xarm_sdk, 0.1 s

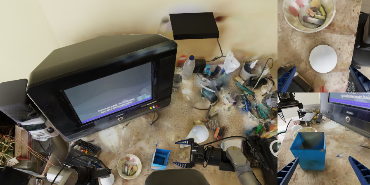R 332 -144 125, 23 91 -33, 97 -26 -4, 100. L 234 249 76, 8 -46 -88, -98 -18 0, 101. Camera 59 56 1270, 49 -2 -87, -6 -100 -1
right.set_servo_cartesian([331.6, -144.0, 124.8, -173.3, -70.4, 68.7])
right.set_gripper_position(843)
left.set_servo_cartesian([234.3, 249.0, 76.1, 180.0, -28.0, -79.8])
left.set_gripper_position(849)

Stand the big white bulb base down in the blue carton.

right.set_servo_cartesian([330.7, -145.7, 123.5, -173.6, -70.2, 69.0])
right.set_gripper_position(846)
left.set_servo_cartesian([234.3, 249.0, 76.1, 180.0, -28.0, -79.9])
left.set_gripper_position(850)
